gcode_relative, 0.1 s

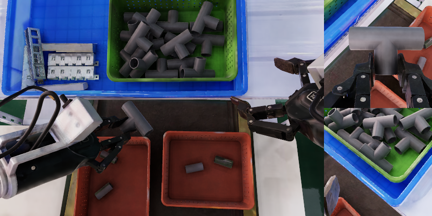R 628 -99 467, 57 57 -59, 70 -71 -1, 93. L 552 127 376, 44 -53 -72, -75 -66 3, 23. Camera 455 18 896, 26 8 -96, 6 -100 -6

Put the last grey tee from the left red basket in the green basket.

T1 G91 G1 X-1.2 Y-3.9 Z0.5 A0.5 B0.0 C-0.2 S93.8
T2 G91 G1 X3.2 Y-2.7 Z3.1 A-0.3 B-0.3 C0.1 S0.0
